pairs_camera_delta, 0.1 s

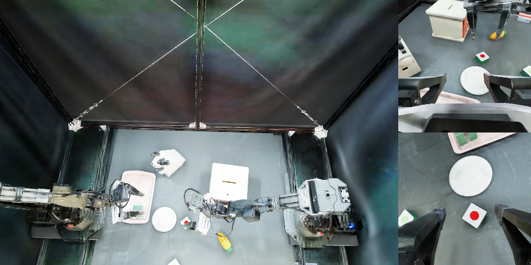R -45 330 1129, -76 28 59, 24 -72 65, 59. L -220 273 1114, 82 19 53, 12 87 -48, 59. Camera 1261, 2 -44 -90

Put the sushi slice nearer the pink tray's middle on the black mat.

R: position x=+2 y=+1 z=-3 rotation rx=+0.0 ry=-0.5 rz=+0.2 | L: position x=+0 y=+0 z=+0 rotation rx=+2.2 ry=-0.7 rz=+1.3
